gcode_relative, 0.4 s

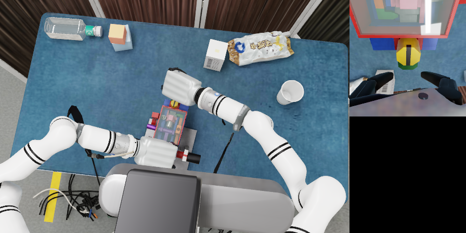R 499 5 145, 32 -4 -95, 13 99 0, 43, tips -10 68 130, -9 132 136, -15 88 81, -33 87 76, -52 92 73. L 264 35 140, -2 -1 -100, -12 -99 1, 34, tips -7 70 138, -6 126 145, 6 89 89, 23 90 84, 42 97 82. Camera 197 -20 1105, 21 3 -98, 13 -99 0

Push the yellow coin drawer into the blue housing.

T1 G91 G1 X0.0 Y0.0 Z0.0 A0.0 B0.0 C0.0 S48.7
T2 G91 G1 X0.3 Y0.4 Z24.3 A-0.1 B0.0 C0.0 S41.1
